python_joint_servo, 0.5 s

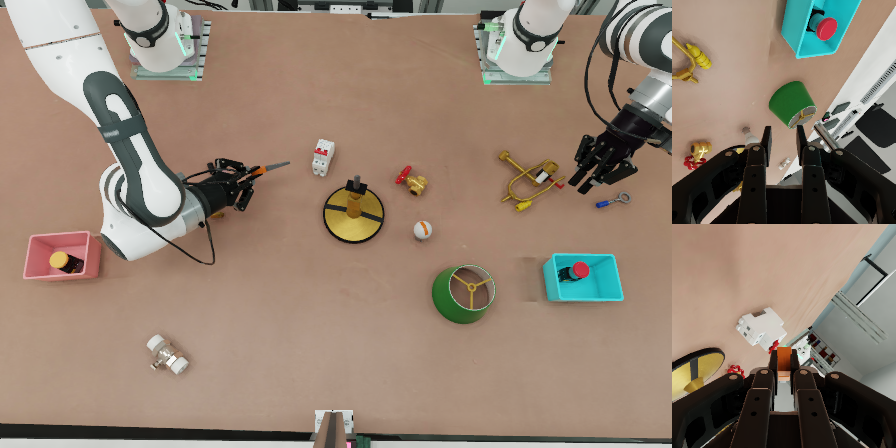R joints 13 40 1 -98 50 91 81, 436 -195 131, -66 62 -42, -69 -28 67, 13. L joints 7 -11 0 -153 -83 148 -16, 499 515 215, 55 -44 -71, 83 21 51, 28. Camera 889 6 1027, -34 -1 -94, -1 100 0
right.servo_j([0.225, 0.704, 0.024, -1.715, 0.868, 1.585, 1.409])
right.gripper.move(0.013)
left.servo_j([0.129, -0.199, -0.002, -2.664, -1.455, 2.592, -0.282])
left.gripper.move(0.028)

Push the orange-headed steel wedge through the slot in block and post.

right.servo_j([0.194, 0.836, 0.089, -1.673, 1.210, 1.545, 1.939])
right.gripper.move(0.000)
left.gripper.move(0.029)
